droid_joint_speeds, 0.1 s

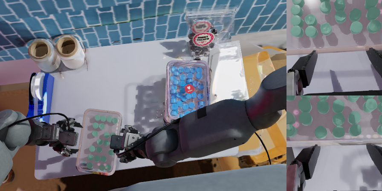R joints -17 73 -92 83 59 -22 24, 233 99 35, 18 39 -90, 96 -26 9, 71. L joints 57 -43 15 -77 19 -11 48, 263 227 39, -2 -43 -90, -97 23 -8, 70. Camera 110 36 1221, 22 -3 -97, -12 -99 0

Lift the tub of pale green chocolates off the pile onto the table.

[-0.03, 0.03, -0.01, -0.09, -0.01, 0.04, -0.03, 0.31, -0.02, -0.05, 0.02, 0.09, 0.03, -0.04, -0.03, 0.31]
